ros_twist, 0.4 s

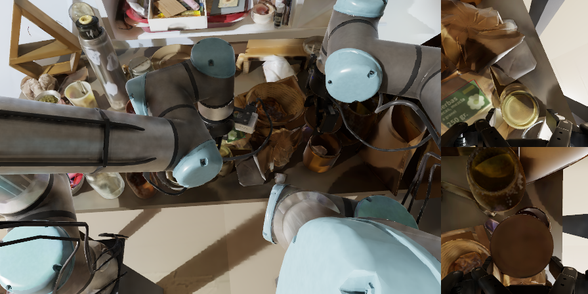R 298 -267 156, -1 0 -100, -100 1 1, 84. L 267 -25 92, 0 0 -100, -91 42 0, 78. Camera -123 -10 724, 53 -3 -85, -8 -100 -1

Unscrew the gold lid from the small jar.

right_twist: {linear: {x: -0.019, y: -0.015, z: -0.106}, angular: {x: 0.00, y: 0.00, z: 0.00}}
right_gripper: {position: 0.045}
left_twist: {linear: {x: 0.000, y: 0.000, z: -0.010}, angular: {x: 0.00, y: 0.00, z: 0.00}}
left_gripper: {position: 0.078}
